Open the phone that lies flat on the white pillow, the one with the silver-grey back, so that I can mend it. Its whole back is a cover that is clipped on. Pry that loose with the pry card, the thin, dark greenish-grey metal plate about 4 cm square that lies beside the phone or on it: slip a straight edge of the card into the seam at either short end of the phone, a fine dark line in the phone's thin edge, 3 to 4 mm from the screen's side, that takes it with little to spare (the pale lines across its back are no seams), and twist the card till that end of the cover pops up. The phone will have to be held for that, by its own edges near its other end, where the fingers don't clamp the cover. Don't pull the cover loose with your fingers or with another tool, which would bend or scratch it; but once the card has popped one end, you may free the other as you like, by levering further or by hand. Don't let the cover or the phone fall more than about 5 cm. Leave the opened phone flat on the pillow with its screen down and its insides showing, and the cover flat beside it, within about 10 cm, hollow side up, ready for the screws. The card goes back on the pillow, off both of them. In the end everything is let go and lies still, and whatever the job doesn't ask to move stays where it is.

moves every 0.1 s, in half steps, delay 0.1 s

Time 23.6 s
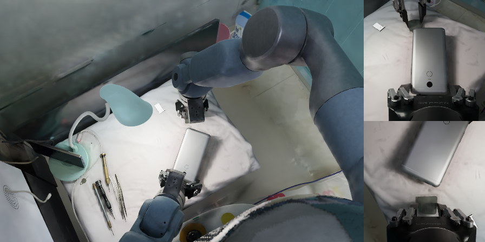C573 R509809348501600500401501489039e548652333 L504806305518586548594499467077e453705194

Re500500500 Le471492521
L516502504497484501490
Re500500500 L516504504497484501490e516506513
Re500500500 L521504495497494496490e493500517
Re500500500 L495508493e472492519
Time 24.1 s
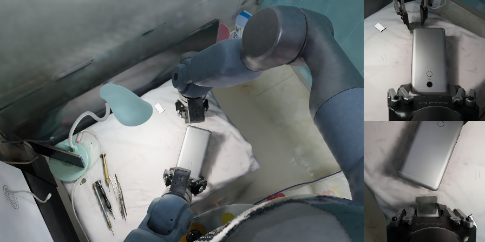C573 R509809348501600500401501489039e548652333 L507805306515586549596498473077e453705197

Re500500500 L490504497e471492521
L497502496
L496504495
L497502496
hold
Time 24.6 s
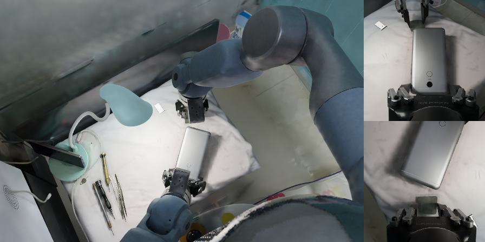C573 R509809348501600500401501489039e548652333 L506806306515586549596499473077e450704200

hold
hold
hold
hold
hold
